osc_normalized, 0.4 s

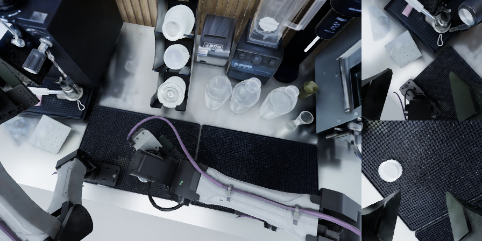R 71 64 106, 30 47 -83, 84 -54 0, 68. L 118 430 299, 51 52 -69, 71 -70 0, 86. Camera 17 -15 740, 31 7 -95, 21 -98 0

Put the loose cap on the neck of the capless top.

[-0.150, 0.100, -0.087, -0.031, 0.005, 0.088, -0.57, 0.000, 0.000, 0.000, 0.000, 0.000, 0.000, -0.99]
